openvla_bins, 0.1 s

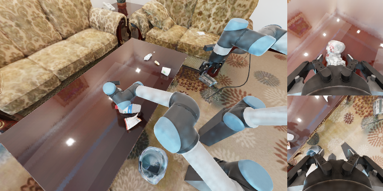R 412 -145 724, -2 60 80, 96 -21 18, 85. L -225 -10 960, -5 12 99, 100 -7 6, 85. Camera 1297, 1 -60 -80

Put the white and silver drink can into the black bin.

128 128 128 128 128 128 255 128 128 128 128 128 128 250
